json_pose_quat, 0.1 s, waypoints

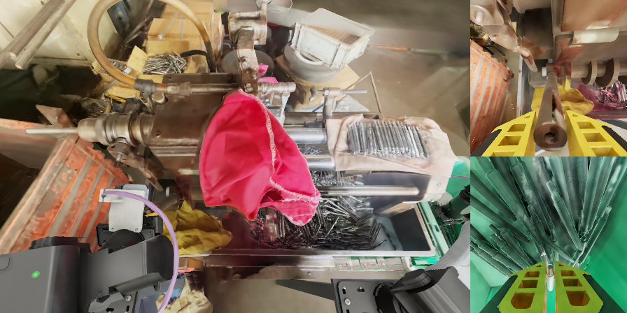R 231 -767 -305, -17 -20 -96, 11 -98 19, 4. L 149 191 82, 67 3 -74, -1 -100 -5, 26. Camera 48 1 539, 48 1 -88, 1 -100 -1
{"right": {"position": [0.231, -0.767, -0.305], "rotation": [0.099, 0.990, 0.045, -0.091], "gripper": 0.004}, "left": {"position": [0.149, 0.191, 0.082], "rotation": [0.021, -0.932, 0.014, -0.361], "gripper": 0.026}}

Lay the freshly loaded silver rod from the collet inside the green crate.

{"right": {"position": [0.222, -0.761, -0.319], "rotation": [0.102, 0.987, 0.052, -0.113], "gripper": 0.000}, "left": {"rotation": [0.020, -0.932, 0.013, -0.362], "gripper": 0.000}}
